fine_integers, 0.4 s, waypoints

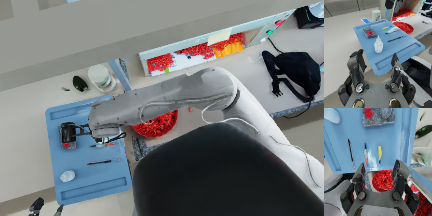R 352 233 234, 11 39 -91, 97 -26 0, 80. L 158 489 217, 75 -61 -26, -63 -78 0, 74. Camera 192 16 1040, 17 -7 -98, -39 -92 0
35197,23279,23419,-22578,-17355,-4828,8000,15816,48877,21726,20876,-7366,16029,7450

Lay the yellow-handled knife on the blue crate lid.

done
